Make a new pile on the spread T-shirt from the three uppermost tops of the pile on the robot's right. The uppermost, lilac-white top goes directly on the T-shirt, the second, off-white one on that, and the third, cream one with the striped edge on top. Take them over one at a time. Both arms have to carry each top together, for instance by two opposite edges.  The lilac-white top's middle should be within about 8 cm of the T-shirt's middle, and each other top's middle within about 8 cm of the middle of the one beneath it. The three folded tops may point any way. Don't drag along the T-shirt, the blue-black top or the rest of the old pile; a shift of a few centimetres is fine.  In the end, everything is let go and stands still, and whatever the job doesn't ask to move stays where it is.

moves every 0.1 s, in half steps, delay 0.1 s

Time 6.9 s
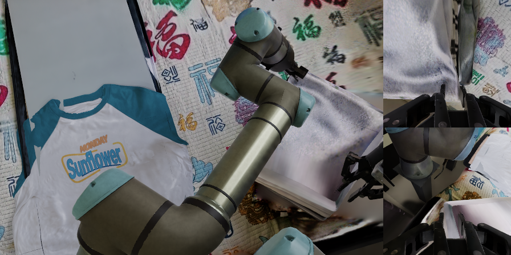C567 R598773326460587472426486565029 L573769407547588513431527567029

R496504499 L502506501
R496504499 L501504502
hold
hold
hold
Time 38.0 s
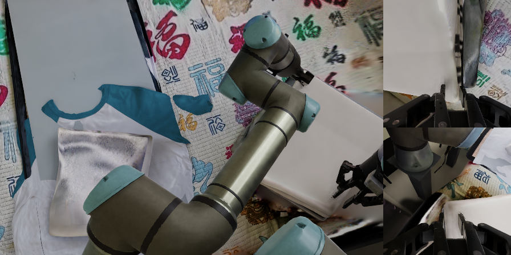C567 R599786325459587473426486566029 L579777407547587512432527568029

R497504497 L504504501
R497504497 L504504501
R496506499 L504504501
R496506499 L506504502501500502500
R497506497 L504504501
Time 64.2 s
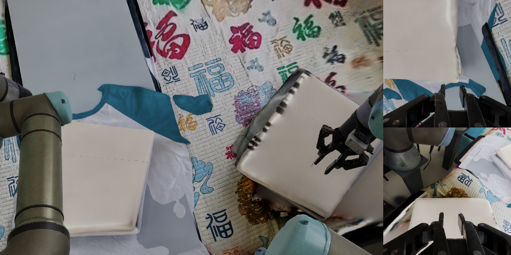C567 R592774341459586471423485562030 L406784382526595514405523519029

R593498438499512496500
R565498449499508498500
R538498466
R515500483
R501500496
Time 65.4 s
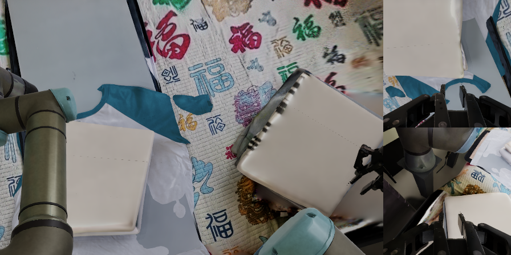C567 R606773331460587472426487566030 L418781390529594515406525524029

L702482605507522487500
L751478599507526483500
L821474586505534481500
L795474575505530481500
L806476539503532482500
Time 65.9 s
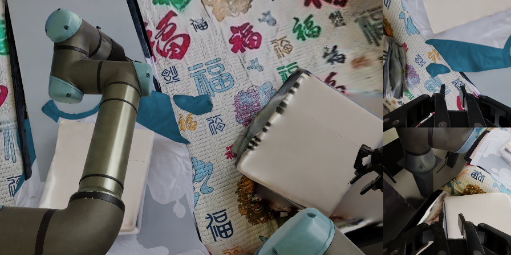C567 R606773331460587473426487566030 L484774414546588512420536548029

L839474507501534480500
L808474507503532482500
L778482472498528483500
L765482452498526483500
L738484453498524485500
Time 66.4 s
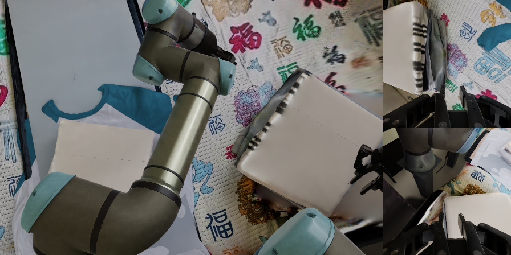C567 R606773331460587473426487566030 L548768412559580501438545564029

L669490454497518489500
L604494467497512495500
L590496472499510496500
L523506492
L500506500
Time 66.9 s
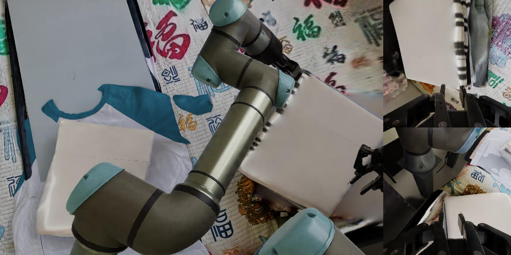C567 R606773331460587473426487566030 L572766405563577494447549569029

hold
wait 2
R497512497 L504510501503498505500
R491522494 L505518503506494510500
R487530493 L509522504509492513500
R487528493 L509518504510492511500
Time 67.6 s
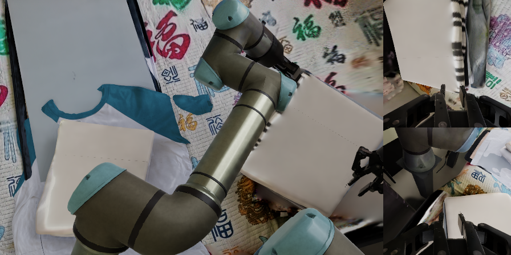C567 R605777330459587472426487566030 L573769405560580498443544569029

R489526493 L510516503508494510500
R489526493 L508516502508494510500
R487526493 L509516504508494510500
R487528493 L509518504510494511500
R487526493 L509516504508494510500
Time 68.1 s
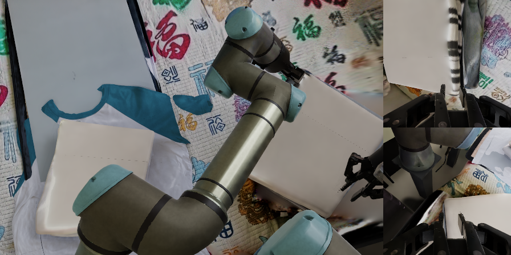C567 R602783328459587472426487566030 L575774406552585507435534568029

R491524494 L508516502508494510500
R493518496 L506510502507496506500
R495516497 L508512500505498503500
R493514496 L508512502
R493516496 L510514503
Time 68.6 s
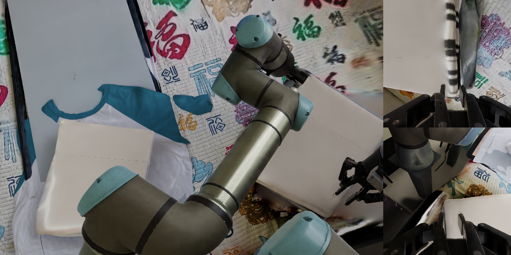C567 R600787327459587472426487566030 L576776407549587512433529568029

R495514497 L508518502499498502500
R495514497 L510516503
R495514497 L510514503
R495512497 L508514502
R497510497 L508514502
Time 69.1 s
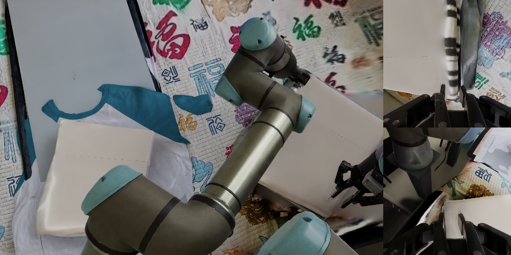C567 R599790326460587473426487566030 L577779407548587512432528567029

R497508497 L506512502
R498508499 L506514502
R498508499 L506510502501500502500
R498508499 L506510502
R499506498 L506508502
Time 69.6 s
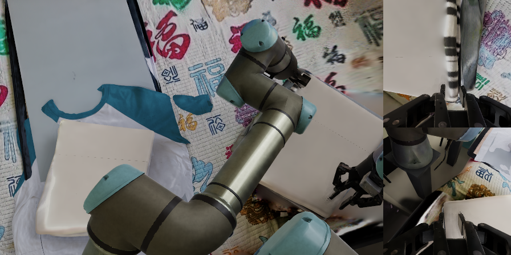C567 R598791325460587473426487566030 L578781408547587513431527568029

R498506499 L506508502
R498506499 L506510500
R498506499 L506508500
R499506498 L504508501
R499506498 L504510501
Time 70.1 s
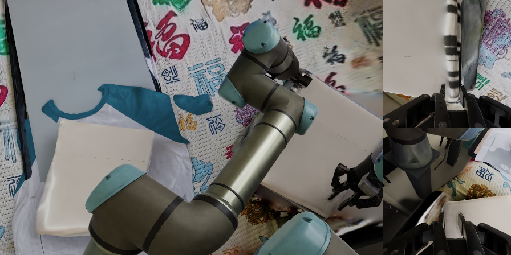C567 R597793325460587473426487566030 L579782408547587513431527568029

R498506499 L504510501
R500506500 L504508501
R498506499 L504510501
R499506498 L504510501
R498504499 L506510502
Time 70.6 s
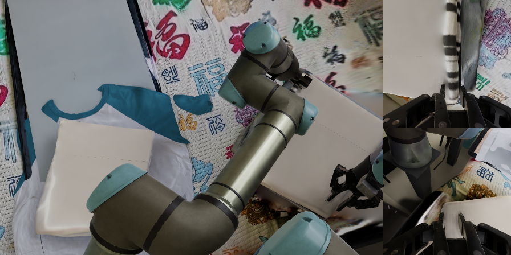C567 R597794324459587472426487566030 L579783408547587513431527568029

L504506499
L504504499
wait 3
R502500501
R504498501
R504498501500498500470 L500502500502498501470
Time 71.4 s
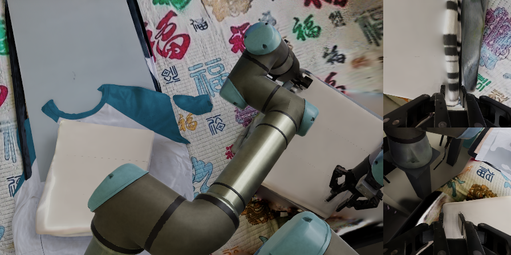C567 R597794325460587473426487566029 L579783408547587513431527568029

R502498501500498500470 L500500500502498501470
R500498500500500500471 L500500500500500500471
R500498500500500500487 L498494501500500500486
R500498500500500500490 L498496501500500500489
R501500498500500500490 L498504501500500500489
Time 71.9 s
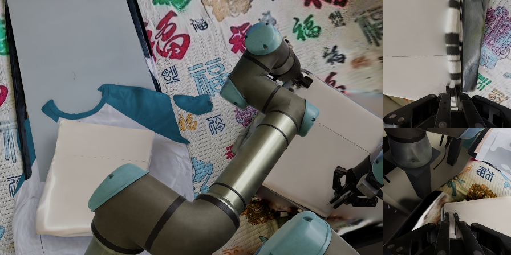C567 R597794325460587473426486566010 L579784408546588513431527567011

R501500498500500500490 L500498500500500500489
hold
hold
hold
hold
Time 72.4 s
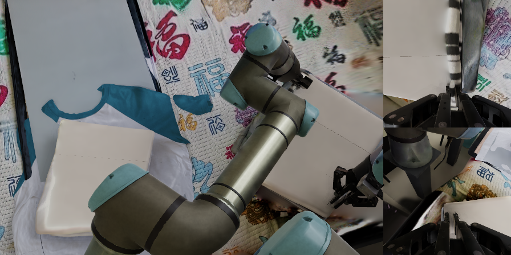C567 R597794325460587473426486566010 L580784408547588513431527567011

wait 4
R500488500499498502490 L492490500499498502490
R500476500498494501490 L484480498499494502490
R500466500498492501490 L480472499498492501490
R500468500498492501490 L478470498498492501490
R500468500498494501490 L480470499498494501490
R499466502498494501490 L478468496498494501490
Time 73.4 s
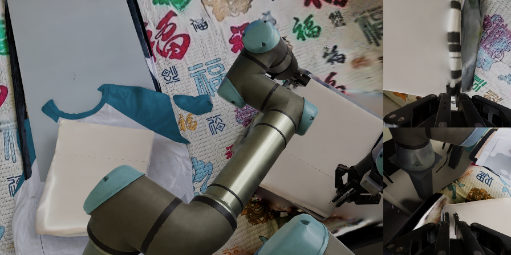C567 R597787325460586469423486562010 L576778407545588514427527563010

R500466500498492501490 L478472496498492501490
R500478500498494501490 L484482498
R502478501498494501490 L486480498499494502490
R500476500498494501490 L484478498498496501490
R500468500498492501490 L478470496498494501490
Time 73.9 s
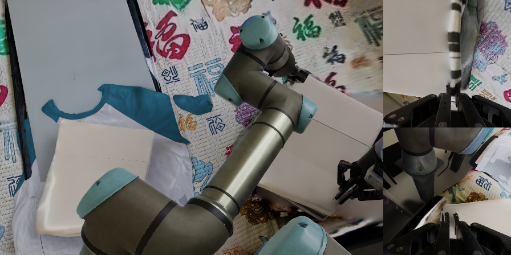C567 R597781325460585466421486559010 L573774407543589515425527560010

R500468500498492501490 L478472498498494501490
R500466500498494501490 L478468498498492501490
R500466500498494501490 L478472498497492503490
R500466500498494501490 L478468498498492501490
R502478501498494501490 L485478500
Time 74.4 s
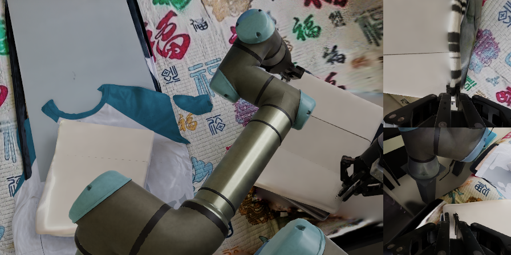C567 R597774325461584463418486556010 L568768406541590514421527555010

R501490498 L491486502
L496498501
L496498501
L498498501
L497496503
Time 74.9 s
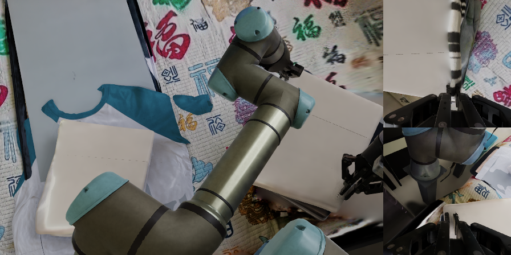C567 R597773325461584462417486554010 L567767405541590514421527554010

L497496503
L497496503
L497498503
L497498503
L497498503
L497498503
L497498503
L497498503
R492500498 L485498500499498502490
R486500498498496501490 L474500497499496502490
R480500499498494501490 L464500495499494502490
R480500499498494501490 L462500494499494502490
R482498499498494501490 L464498495499494502490
R480498499 L464500495498494501490
R479498501498494501490 L464500495
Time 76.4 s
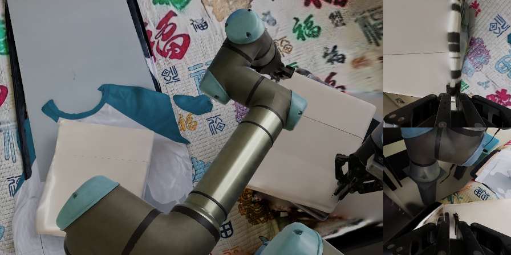C567 R593773325462583459415486551010 L560767404539591515418526551010

R479500501 L466500495498496499490
R485500500 L476500496
R485500500498496501490 L478498496499496502490
R484500500 L474500495499496502490
R480498499498494501490 L465500493498494501490
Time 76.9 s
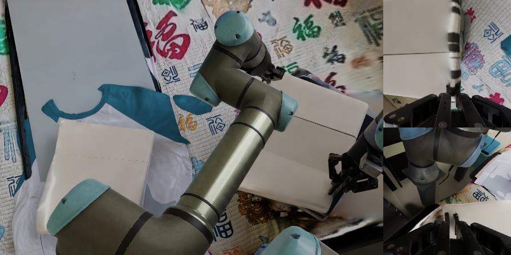C567 R589773325463582456414486548010 L554768403537591515416526548010

R482498499498494501490 L465500493498494499490
R480498499498494501490 L464500495498494501490
R479500501498494501490 L466500495499494502490
R479500501 L467500493
R479500501498494501490 L465500493498494501490
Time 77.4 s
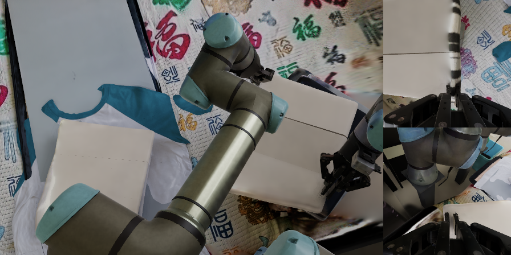C567 R585773326464581454412486545010 L546768401536592515414526544010

R485500500 L476498496
R486500498 L476500496
R485500500499496502490 L475502493500496500490
R480498499498496501490 L467502493499496502490
R477498500497494503490 L464500495499494502490
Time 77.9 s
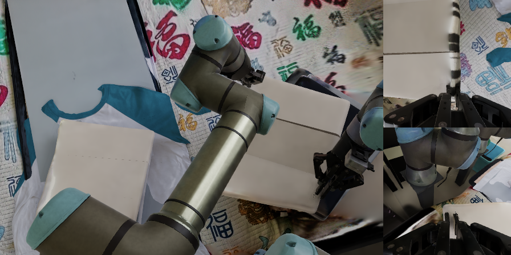C567 R581772326465580452411486542010 L540769400535592515412526541010

R479498501498496501490 L466498495498494501490
R479500501499494502490 L465500493498494501490
R480500499498494501490 L467500493
R480500499498494501490 L465502493498496501490
R485500500 L474500495
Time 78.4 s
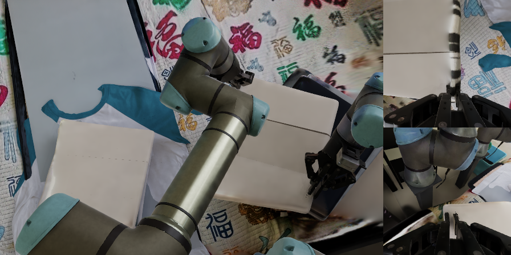C567 R576772326466579449409486539010 L532769399533593515411526537010

R487498501499496502490 L476500496500496500490
R485498500 L472500495499496502490
R479498501498496501490 L465502493499494502490
R479500501498496501490 L465500493498494501490
R477500500498494501490 L465502493498494501490
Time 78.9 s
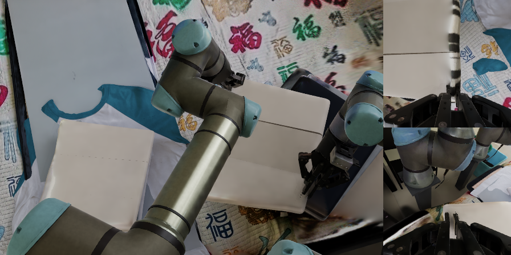C567 R573772326466578447408485537010 L527770397532594515409525534010

R479500501498494501490 L466500495498494501490
R480498499498494501490 L464500495498494501490
R480498499498496501490 L465500493
R486500498 L474500495
R484500500498496501490 L474500495499496502490
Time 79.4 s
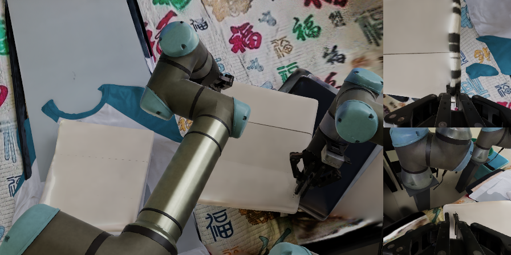C567 R568772326468577445407485533010 L520770396531594515408525530010

R482500499 L474500497
R475500500 L464502495
R476500498498498501490 L464502495500496500490
R476500498498496501490 L464502495
R476500498 L464500495498496501490
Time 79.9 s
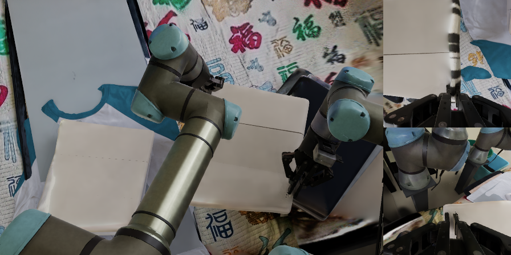C567 R564772326468576443406484531010 L513771395530594515407525527010

R476500498498496501490 L466500495
R476502498 L464500495498496501490
R484502498 L476498498
R480502497500498500490 L474500497
R478502496 L474500497
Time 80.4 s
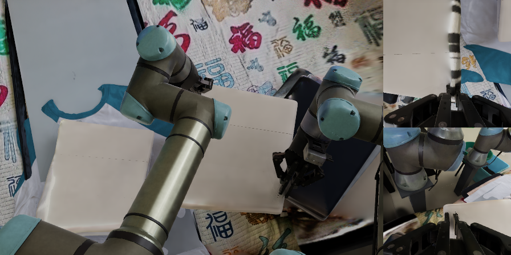C567 R559772326469576442406484530010 L507771394529595514406524525010

R470502494 L464500497
R470502494498498499490 L466500497500498500490
R470502494 L464500497
R470502494 L464502495
R472502497498498501490 L464500495
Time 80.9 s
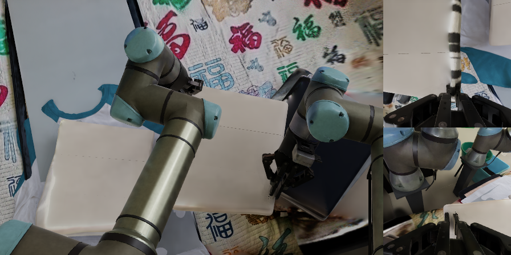C567 R552773325470575442405484528010 L499772392528595514406525524010

R470502496 L464502495500498500490
R480502497 L474500497
R479500494 L474500497
R476502496 L473500499
R468502496 L464500497
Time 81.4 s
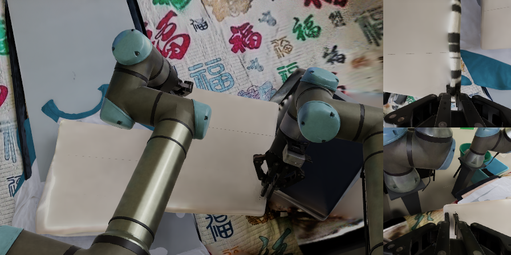C567 R546773325470575441405484528010 L493772392528595514406525523010

R469504494 L464502497
R469504494 L464500497
R469504494 L464502497
R469502494 L464502497501498502490
R469504494498498499490 L464502495
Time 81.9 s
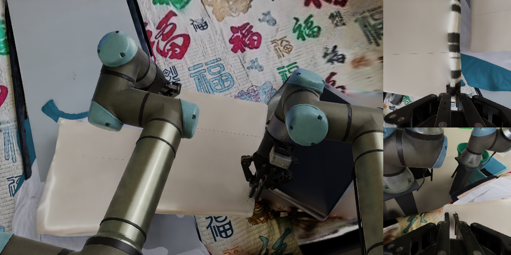C567 R540773324470575441405484528010 L486773391528595514406525523010

R478504496 L474500497
R478504496 L474500497
R476502496 L473500499
R469502494 L466502497
R469502494 L466500497
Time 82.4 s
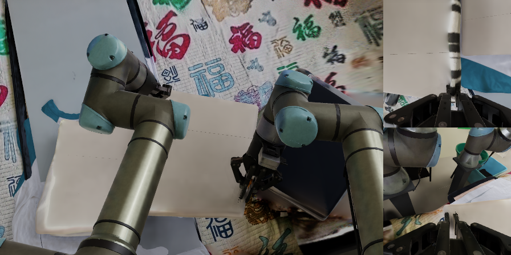C567 R534774323470575441405484527010 L480773390527595515406524523010

R469502494 L464500495
R468504496 L464500497
R468504496500498500490 L464502497
R468504496 L464502497
R479502494 L474500497
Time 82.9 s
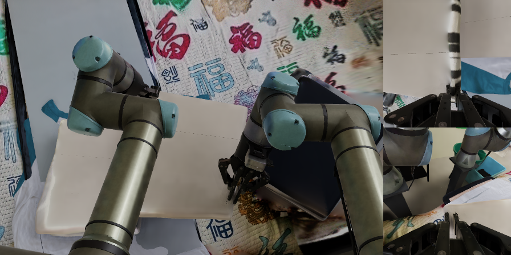C567 R527775323470575441405484527010 L473774389527595515406524523010

R479502494 L474500495500498500490
R476502496 L472502497
R469504494 L464502495
R468502496 L466502497
R469502494 L464502495
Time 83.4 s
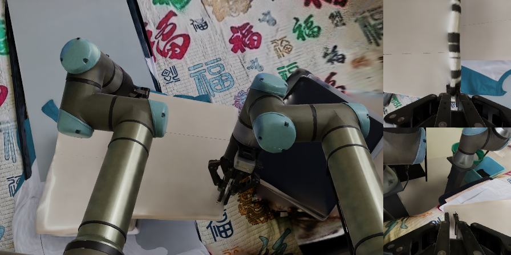C567 R521775322470575441405484526010 L467774388527595515405524522010

R469502494498498501490 L464502495
R469504494 L464502495
R468504496 L464500497
R478502496 L476500498
R478502496 L476500498
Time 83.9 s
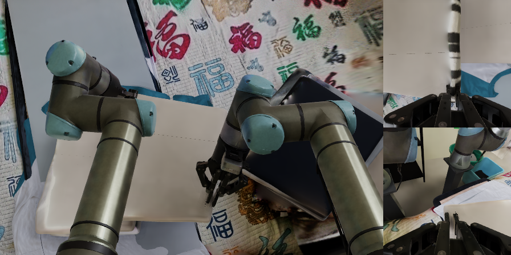C567 R514776321470574440405483526010 L459775387527595515405524522010

R476502496 L474500497500498500490
R469504494 L464502495
R469504494 L464502495
R469504494 L466502495
R468502496 L466502497
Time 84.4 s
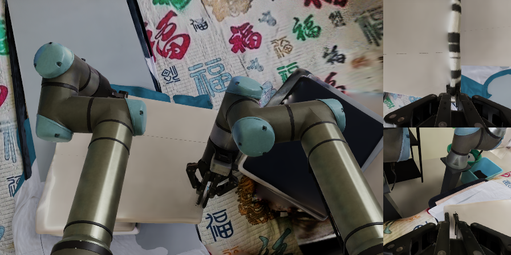C567 R508776320470574440405483526010 L453775386527595515405524521010

R468502496 L466502497
R468504496 L464502497
R478504496 L476502498
R478502496 L476502498
R476502496498498499490 L474504497
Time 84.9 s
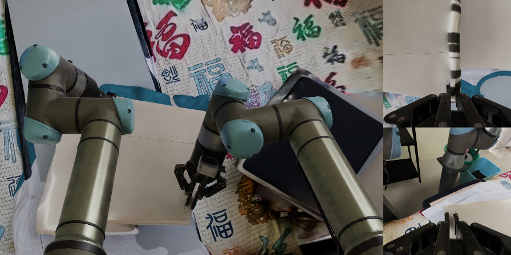C567 R502777320470574440405483526010 L447775385527595515405524521010

R468502496 L466504497498500501490
R468504496 L466504497
R468502496 L466504497
R469504494 L466504497
R469504494 L466504497
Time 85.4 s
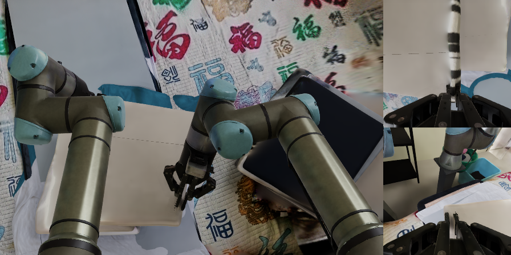C567 R495777319471574439405483525010 L440776384527595514405523521010

R468504496 L466504497
R478502496 L476504498
R478504496 L478504498500498500490
R476506496 L476506498
R469508494 L466508497
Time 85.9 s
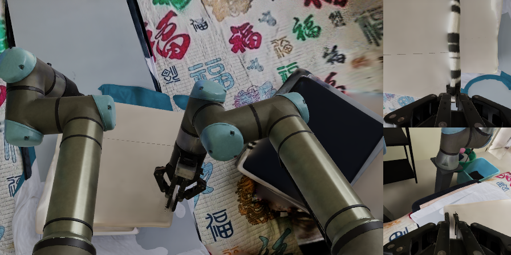C567 R489778318471574439405483525010 L433777383526595514405523520010

R468506496500498500490 L466510497
R468506496 L466508497
R468506496 L466508497
R469508494 L468508498
R472508495 L471508499
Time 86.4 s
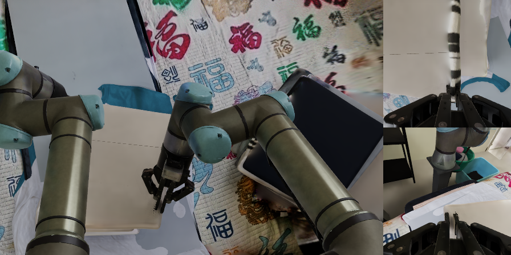C567 R482779318472574439404483524010 L426778383526595514405523520010

R474512495 L473512499
R476516496 L473516499
R474520495 L471522499
R474520495498498501490 L471522499
R472520495 L472522497
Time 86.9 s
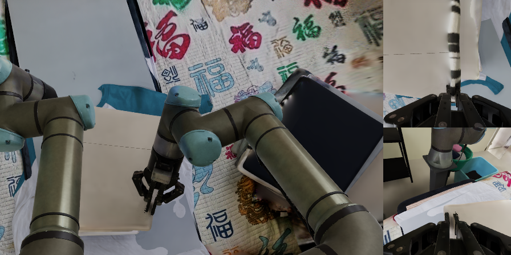C567 R476783317471574439404483524010 L420782382527595514405524520010

R473522493 L472522497
R475520493 L474522497
R483516495 L482518499
R486516496 L486518498
R488518497 L488520499
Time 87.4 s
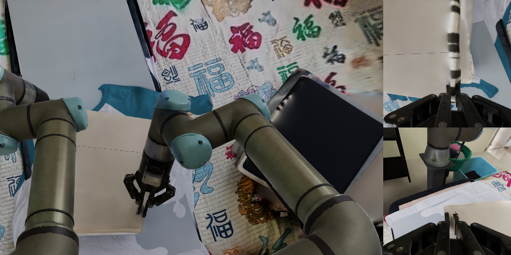C567 R472786317471574439404483524010 L415785381526595514405523520009

R486522496 L486524498
R489520495 L488522499
R489518495 L488520499
R491516496 L490518499
R491516496 L492516500
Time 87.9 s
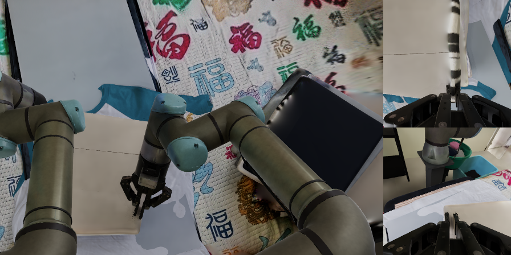C567 R469790316471574439404482523010 L413789381526595514405523520009

R493514496 L492514500
R493512496 L492514498
R495512497 L494514498
R495510497 L494512498
R495510497 L496512501
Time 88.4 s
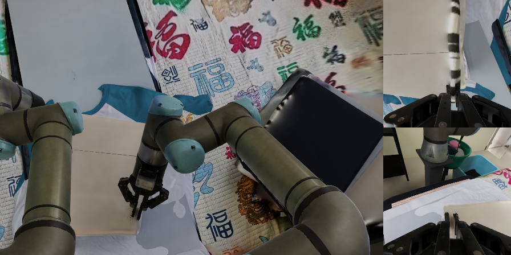C567 R468793316472574439404483523010 L411792381526595515405523520009

R495508497 L494510500
R497508497 L496510501
R497508497 L496508499
R497508497 L496508499
R497508495 L496508499
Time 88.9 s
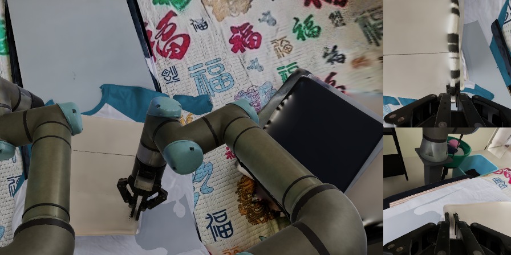C567 R467794316472574439404483523010 L410793381526595515405523520009

R497506495 L496510499
R499506496 L496510499
R499506498 L496508501
R499508498 L496508501
R497508497 L496508501
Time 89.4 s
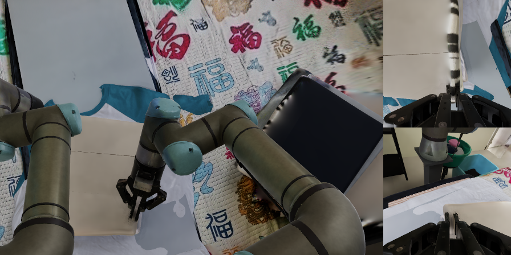C567 R466795316472574439404483523010 L410794381527595514405524520010

R497506497 L496506501
R497506497 L496506501
R497506497 L496506499
R499506498 L498506499
R499502498 L498504499
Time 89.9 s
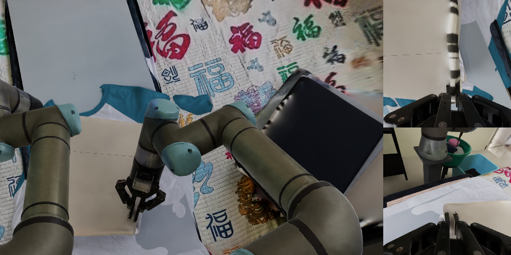C567 R466796316472574439404483523010 L409795381527595514405524520010

hold
hold
R501502498498500499520 L500502500500498500520
R501502498500500500520 L500502500500498500520
R501502498500500500520 L499502502500498500520
